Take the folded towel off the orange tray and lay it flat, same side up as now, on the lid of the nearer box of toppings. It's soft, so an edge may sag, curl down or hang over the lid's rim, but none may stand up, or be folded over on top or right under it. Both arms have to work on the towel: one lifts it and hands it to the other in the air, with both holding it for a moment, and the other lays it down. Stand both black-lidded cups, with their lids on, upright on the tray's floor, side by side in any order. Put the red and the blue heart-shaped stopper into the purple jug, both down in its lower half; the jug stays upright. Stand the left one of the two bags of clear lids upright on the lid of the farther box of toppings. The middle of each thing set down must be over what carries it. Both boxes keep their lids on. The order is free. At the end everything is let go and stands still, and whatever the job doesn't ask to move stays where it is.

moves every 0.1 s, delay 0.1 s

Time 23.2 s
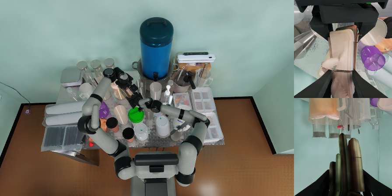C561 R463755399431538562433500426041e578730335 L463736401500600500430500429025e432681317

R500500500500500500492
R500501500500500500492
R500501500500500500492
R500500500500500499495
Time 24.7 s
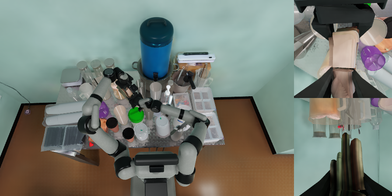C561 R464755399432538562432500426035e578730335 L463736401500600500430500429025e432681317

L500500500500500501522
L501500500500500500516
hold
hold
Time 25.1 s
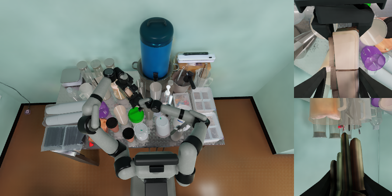C561 R464755399432538563432500426035e578730335 L463736401500600500430500429045e432681317

hold
hold
L498499500
L497497501
L493491503
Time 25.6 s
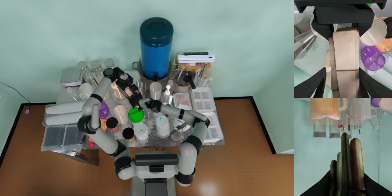C561 R464755399432538563432500426035e578730335 L463736401500600500430500429045e432681317

L489487504
R507496499500501498500 L485486502
R513493499500503497500 L482486501
R523488498500505494500 L480492497499500500511
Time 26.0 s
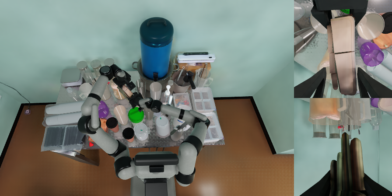C561 R464755399432538562433500426035e578730335 L460731402500600501429501429045e432681318

R531482499501507492500 L480498493500499500511e494495491
R531480500502508493500 L481503491499499500506e494493489
R532481500502508493500 L483504489
R534483499502508492500 L483507486
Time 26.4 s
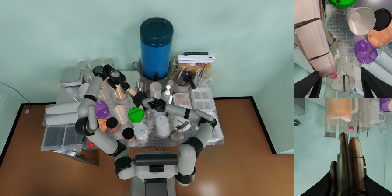C561 R475749397441544568427507432034e585721332 L451730400499600499431499428054e430680315

R537480501502508492500 L480509485
R524488502501505495500 L486506491e495493489
R524488502502506494500 L488506490500500499500e498490489
R530487498501507492500 L487506487
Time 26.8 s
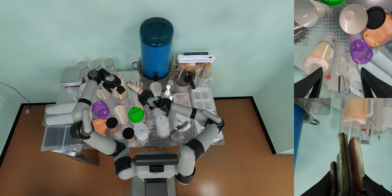C561 R486744398451547574423516439034e591713327 L443733395500600499432499427054e425680310

R534482496501507492500 L484508485501500500500
R538482501502508492500 L480510485
R539486500501508491500 L481510484e490498485
R537487499501507491500 L481508486e493497486
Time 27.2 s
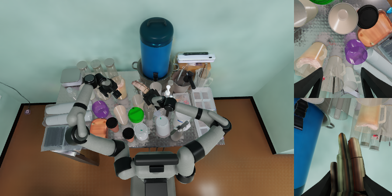C561 R499739397463551578420525446034e595705321 L436736389499600500432499427054e421679304

R538486500501507491500e507473478 L483507486
R538489499500508491500e505474478 L485509485
R538490499500508491500 L484510484
R539494499499507490500 L485511484
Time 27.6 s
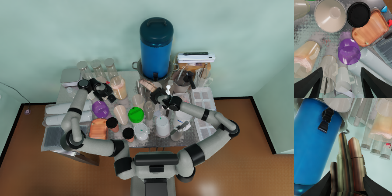C561 R513733397477554581419535453034e598695313 L428740383499600500432499426054e418679298

R540496499498507490500 L487510485e492500485
R539496499498507491500 L488510485502502499500e494499485
R541498501499507491500 L488509484502503500500
R541500500498507491500 L490509485502504500500
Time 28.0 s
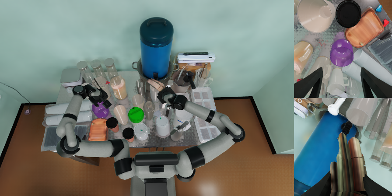C561 R528732397491557581421545459034e600690307 L421745377498600500432499427054e414680292

R541500500498507490500e501489484 L490510485501503500500
R526497501500504494500e499490489 L496506491
R525496501500504494500 L497506490501503499500
R532497500499505493500 L494509486502504500500
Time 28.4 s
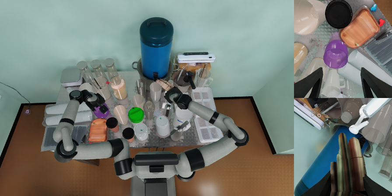C561 R541733397503560580424553463034e601687302 L416748372498600501431500428054e413679287

R542498501498507490500 L490514482501504500500
R527498501499505494500 L498507490501504500500
R525499500499504494500 L498506490502504500500
R532501499499505492500 L496510486502505500500
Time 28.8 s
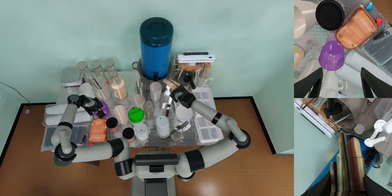C561 R553732398514560579427560468034e602686300 L413752366497600503428500431054e413678284

R538502497498506491500 L492515481501504500500
R539504497498506491500 L494515481501505500500
R539506496498505491500 L494514481502506501500
R536509495498505492500 L495512482502506501500
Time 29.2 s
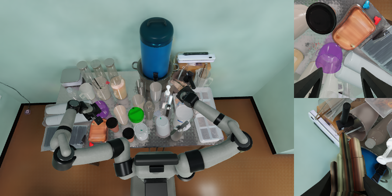C561 R566733397526559576433568471034e602686297 L409758359497600506424501435054e415676280

R535512494498505493500 L497514481502506501500
R535515492497505493500 L497515480502507501500
R533514491497505493500 L497515481502506501500
R530516490497504493500 L496514483503506501500
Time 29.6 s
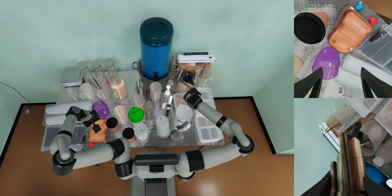C561 R579738395537557573438574473034e604687294 L407765351496600508419501441054e416674275

R530519490497504493500 L496515482503506502500
R529520489497504494500 L497515483503506502500
R527521488497504494500 L498514484503506501500
R526522487498503494500 L496515483503506501500
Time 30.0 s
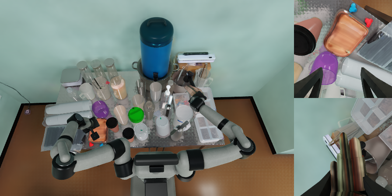C561 R591745392546556569444578474034e605688291 L404771343494599512414501448055e418672272

R524524487498502495500 L496516482502506501500
R524525487498503496500 L498515482503506501500
R522525487498503496500 L498515483503507501500
R522526487498502495500 L497515482503507501500
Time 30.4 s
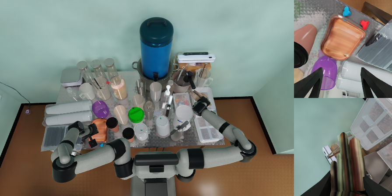C561 R601755387552556565448581472034e607690289 L402778335493599516410501456055e420671269

R515516492499501497500 L499509491502504501500
R515515492499502497500 L500510489501503500500e499503493
R519520490499502496500 L499513487502505501500e498504492
R523524487499502495500 L499518482503506500500
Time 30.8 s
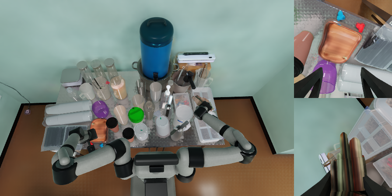C561 R606763383555555563452582470034e608692288 L400782329492598518408500462055e421671267

R517519488498502497500 L499510492503504500500
R515515492499502497500 L499509491502504500500
R516514494500502496500 L498510491502504501500
R518516492500502496500 L498512486500503500500
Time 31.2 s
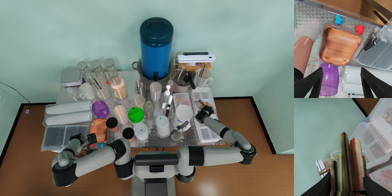C561 R613771379559554560455584469034e608694287 L399787325493597523405500468055e421672266

R514517490499501497500 L499509490501503500500
R512511494500501497500 L499507492501503500500e498504494
R508505497 L498505494e498505493
R507504498 L499502500
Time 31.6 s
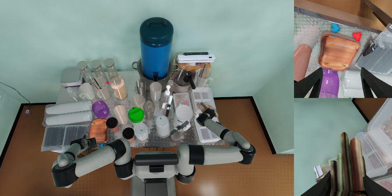C561 R617777376562553558457585468034e609695288 L399790320493597523404500471055e421673265

R507504498500501499500 L501502501501502500500
R508505496 L500503498
R506506496499501498500 L500503498
R505505497 L500503498501501500500
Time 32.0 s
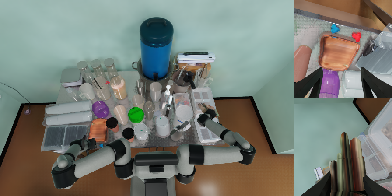C561 R619778375563552558458585469034e609696288 L398791319493597523404500472055e420673264

R506504498e497497502 L500503498
R506504498e496496502 L500503497e498504494
R503498502 L500502500e497505494
R498493508503500500500
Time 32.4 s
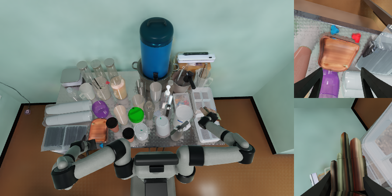C561 R623784370565553555459585466034e608695288 L398792318493597524404500472055e420674264

R498497504
R499499502
R500498502
R500498502
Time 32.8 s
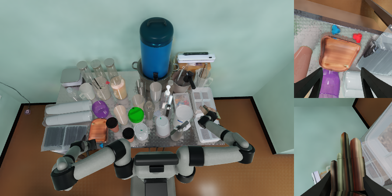C561 R623782372564552556459585467034e608695288 L399792318494597525404501472055e420675263

hold
hold
hold
hold
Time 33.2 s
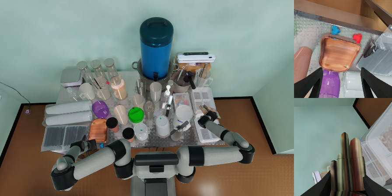C561 R622782373565552556459586468034e608695288 L399793318494597524404501473055e420675263

R500503499500500499500 L498502500
R500507498500499499500 L497504501500501500500
R500517494500498498500 L495510503
R500524492500497497500 L495514505
R499531487499497496500 L493521507500502499500
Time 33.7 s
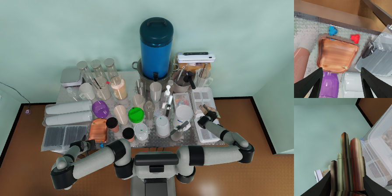C561 R623784373565549558462587469034e608696289 L397795318493597524404500473055e418677264

R499531487500497496500 L490525509
R499529487501497496500 L489528510500502499500
R500527484501498496500e497507509 L491529510500503498500
R501525483501499497500e496506510 L490529511500503498500
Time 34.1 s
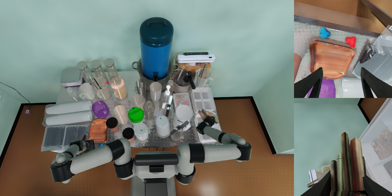C561 R623794369566545561467589469034e609701291 L392803320493597522403498475055e413683270

R501520486502499497500 L490530510
R501513492504498497500 L492529510
R500516486501498497500 L494525508501502498500
R502516484 L496519507
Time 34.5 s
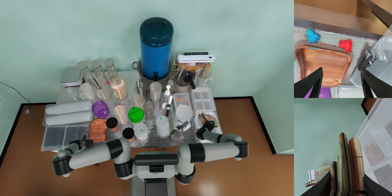C561 R624801363567540563472592472034e608703294 L386814324493597522403498477055e407693276

R501512489500499498500e496501508 L497515506500502499500
R501509491e495499509 L498512506
R500505494501499499500 L499511504
R499502499 L499510502
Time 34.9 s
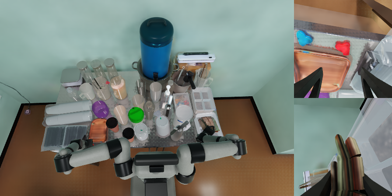C561 R625808356568538563475592470034e607705296 L383821326494597522402498479055e405699279

R500505496501499499500 L500508503
R501504496 L501505503
R500506494 L501504502
R500506494500498499500e497499505 L500504502
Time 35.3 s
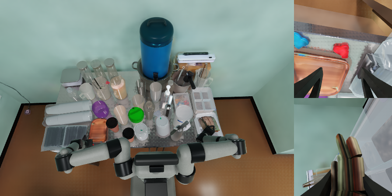C561 R625808356568536564476593473034e607706297 L382824327494598521402498479055e404702281

R501506492e497500506 L500505502
R500505494 L501504503
R498501500501500500514 L502503501
R499501500500500500514 L502501501
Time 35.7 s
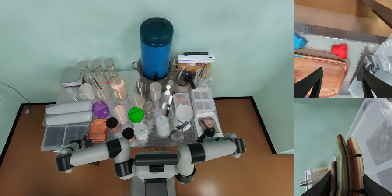C561 R626810353567535565478593472036e607706298 L381825327494598521402498479055e404703281

R500501499500500501509 L502500501
R500502499 L502500501
L502500501
hold
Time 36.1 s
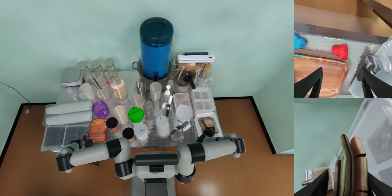C561 R625810354567535565478594473047e606706298 L381825327494598521402499479055e404704281

hold
hold
hold
hold
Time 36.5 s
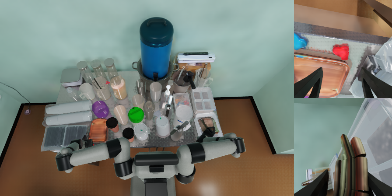C561 R625810354567535565478594473047e606706298 L381825327495597522402499479055e404704281

hold
R498499498 L500502501
R495499496 L500504501
R489498492 L500510502
R484497486 L501514503
R484496482 L502519504500498499500
R486494481 L501522504
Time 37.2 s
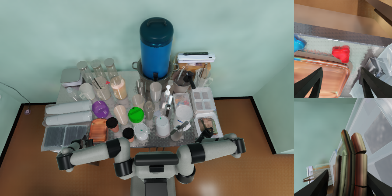C561 R620809351566535566477594473047e607705297 L381829328495597522402500479055e403707283

R489484485496502503500 L500521503499498500500
R492476490493504506500 L501519503
R499480497496503504500 L500511502
R500482498497503504500 L499508499
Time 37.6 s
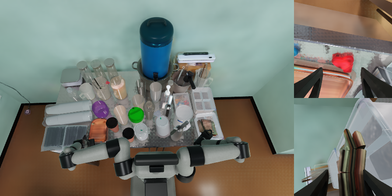C561 R616803346566541563472591470047e607699291 L382836331496597522402501478055e402714285

R499484496494503505500 L498506499
R500480499495503505500 L498506499
R501484499496502504500 L499506500
R500488497497502503500 L498505499
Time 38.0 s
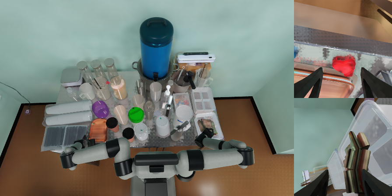C561 R616797345565549557466587464047e606694284 L382838331496597522403501478055e402716285

R499492498 L498503499
R499494498498501502500 L498502498
R499495497497502502500 L498503498
R500493499498502502500 L498503498
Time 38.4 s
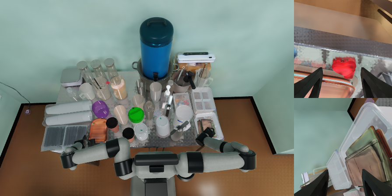C561 R616794345565553555463585463047e606692280 L382839331496597522403501478055e402717285

R498493499498501502500e501499490 L499503500
R499493498498501502500 L499502500
R500497497 L499502499
R501501494 L499502498499499501495
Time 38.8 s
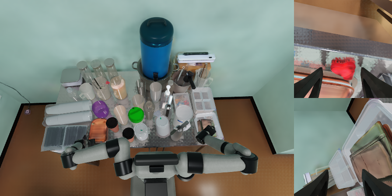C561 R616790347564555554460584463047e606691277 L382840332496597522403501478055e402717285

R499500497 L499501498499499501495
R499501497 L499501498500499500492
R498501497 L500501498500500500492
R499501497 L500501498499500500492
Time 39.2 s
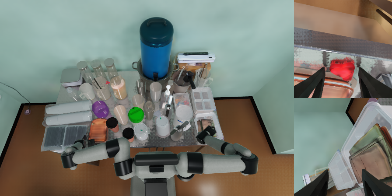C561 R616790346564555553459583463047e606691277 L381840331495597522403500477046e402717285

R499501498 L500500500500500500492
L500500500500500500492
L500500500500500500492
L500500500500500500492
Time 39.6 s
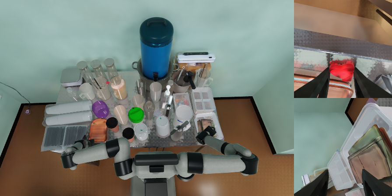C561 R616790345564556553459583462047e606691277 L381840331495597522403500477034e402717285

L500500500500500500492
L499500500500500500495
L500500500500500500506
hold
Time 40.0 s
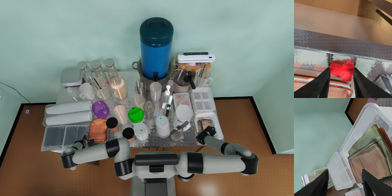C561 R616790345564556553459583462047e606691277 L381840331495597522403500477033e402717285

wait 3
L500493501
L499486501
L498468501
L497454502500499500500
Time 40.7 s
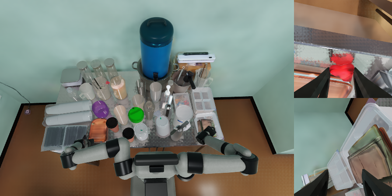C561 R616790345564556553459583462047e606691277 L381838331495597522403500477033e402716285

L497450510500494500500
L499453517499490499500
L504461525498487498500
L507464532499484498500
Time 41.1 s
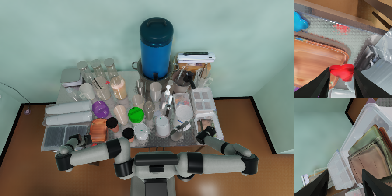C561 R616790345564556553459583462047e606691277 L380821333494598519405500469033e404703282

L509466535499483497500
L511468534499483496500
L510471535499483497500
L506473533499482498500
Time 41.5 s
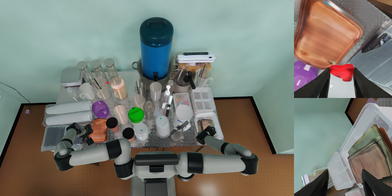C561 R616790345564556553459583462047e606691277 L384806348494599515417504444033e404700282

L508477532499483498500
L509481531499484497500
L505489520500490498500
L505491522501489499500
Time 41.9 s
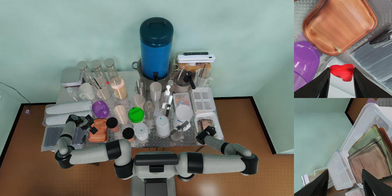C561 R616790345564556553459583462047e606691277 L387799359494599512431505428033e404701285

L504490528500484499500
L510490534501482497500
L511491537502482497500
L509495534501482498500e497520511
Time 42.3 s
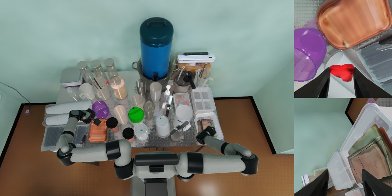C561 R616790345564556553459583462047e606691277 L390795371495599511450507414033e404705289

L509496534501481498500e497523512
L514503528499482497500
L515508524497483496500
L515502532500482496500
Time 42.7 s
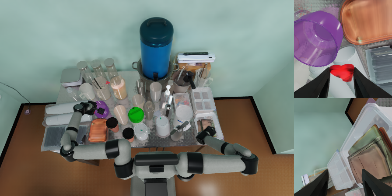C561 R616790345564556553459583462047e606691277 L393792385493599511474509404033e404712294

L510495534502482497500
L506494522501489498500
L505505516500494499500
L500513514500495500500
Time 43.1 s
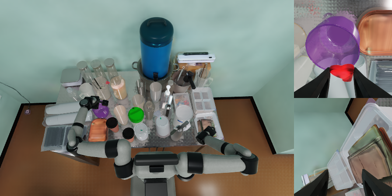C561 R616790345564556553459583462047e606691277 L397792395496599511493511401033e406719301

L500514514500495500500
L503511512500496499500
L500510508
L498508505
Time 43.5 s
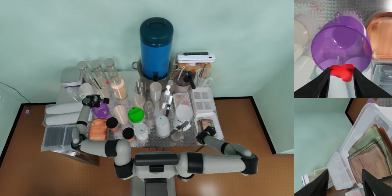C561 R616790345564556553459583462047e606691277 L397797401495599512499512401033e408725306

L498508503
L499508502
L499508502
L498508503
